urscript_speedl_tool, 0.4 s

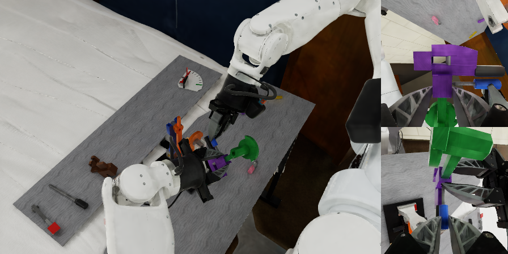R 56 644 495, -37 82 -43, -61 -57 -55, 12. L 79 661 429, 77 36 53, -41 -35 84, 24. Camera 1038, 0 78 63, 100 0 0

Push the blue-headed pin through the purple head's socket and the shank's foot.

speedl(in_tool([0.010, -0.001, 0.006, 0.00, 0.00, 0.00]), a=5) # right
rq_move(255) # right
speedl(in_tool([0.000, 0.000, 0.000, 0.00, 0.00, 0.00]), a=5) # left
rq_move(255) # left
